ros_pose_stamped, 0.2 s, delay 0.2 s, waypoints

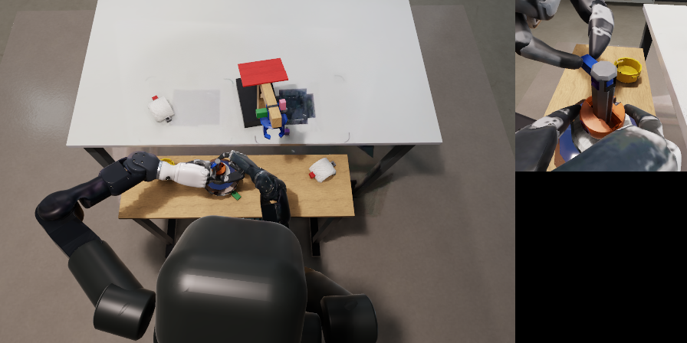R 433 107 44, -13 86 -49, 99 16 1, 45, tips -1 83 170, 6 146 175, -6 102 117, -26 105 118, -44 107 116. L 421 115 99, 65 -57 -50, -66 -75 -1, 8, tips -6 89 179, -5 123 181, 9 98 122, 27 101 123, 45 104 119. Camera 12 -37 1085, 37 1 -93, 4 -100 0
right_pose: {position: {x: 0.4332, y: 0.1067, z: 0.0440}, orientation: {x: -0.557, y: -0.660, z: -0.331, w: 0.381}}
right_gripper: {position: 0.0450}
right_thumb: {thumb_x: -0.0008, thumb_y: 0.0834, thumb_z: 0.1698}
right_index: {index_x: 0.0060, index_y: 0.1461, index_z: 0.1749}
right_middle: {middle_x: -0.0064, middle_y: 0.1024, middle_z: 0.1175}
right_ring: {ring_x: -0.0260, ring_y: 0.1049, ring_z: 0.1178}
right_little: {little_x: -0.0441, little_y: 0.1073, little_z: 0.1161}
left_pose: {position: {x: 0.4207, y: 0.1152, z: 0.0987}, orientation: {x: 0.809, y: -0.309, z: 0.469, w: 0.176}}
left_gripper: {position: 0.0077}
left_thumb: {thumb_x: -0.0062, thumb_y: 0.0889, thumb_z: 0.1792}
left_index: {index_x: -0.0047, index_y: 0.1232, index_z: 0.1812}
left_middle: {middle_x: 0.0094, middle_y: 0.0982, middle_z: 0.1217}
left_ring: {ring_x: 0.0266, ring_y: 0.1011, ring_z: 0.1235}
left_little: {little_x: 0.0446, little_y: 0.1042, little_z: 0.1194}

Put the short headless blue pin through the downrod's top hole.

right_pose: {position: {x: 0.4332, y: 0.1049, z: 0.0440}, orientation: {x: -0.561, y: -0.659, z: -0.328, w: 0.378}}
right_gripper: {position: 0.0372}
right_thumb: {thumb_x: -0.0008, thumb_y: 0.0832, thumb_z: 0.1698}
right_index: {index_x: 0.0060, index_y: 0.1458, index_z: 0.1749}
right_ring: {ring_x: -0.0260, ring_y: 0.1049, ring_z: 0.1176}
right_little: {little_x: -0.0441, little_y: 0.1073, little_z: 0.1160}
left_pose: {position: {x: 0.4244, y: 0.1120, z: 0.0988}, orientation: {x: 0.809, y: -0.307, z: 0.471, w: 0.174}}
left_gripper: {position: 0.0000}
left_thumb: {thumb_x: -0.0062, thumb_y: 0.0886, thumb_z: 0.1793}
left_index: {index_x: -0.0047, index_y: 0.1240, index_z: 0.1817}
